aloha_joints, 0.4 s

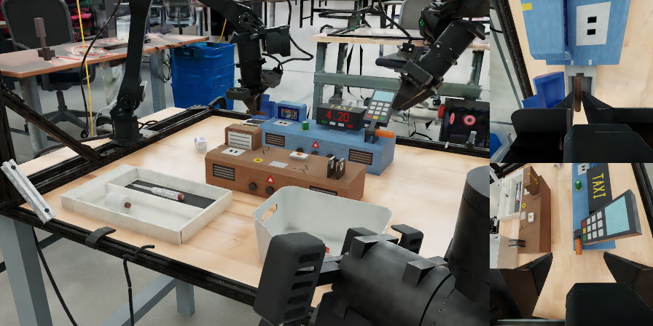R joints -47 85 65 -56 -31 -36, 162 -201 161, -20 50 -84, 96 -6 -27, 79. L joints 36 102 72 -53 -7 39, 208 184 89, 15 -4 -99, -99 6 -16, 10. Camera -844 -372 426, 81 45 -38, 49 -87 -1
[0.622, 1.783, 1.256, -0.918, -0.116, 0.679, 0.12, -0.824, 1.484, 1.127, -0.973, -0.534, -0.627, 0.99]

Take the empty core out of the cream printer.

[0.621, 1.754, 1.318, -1.008, -0.115, 0.675, 0.00, -0.824, 1.484, 1.127, -0.973, -0.534, -0.627, 1.00]
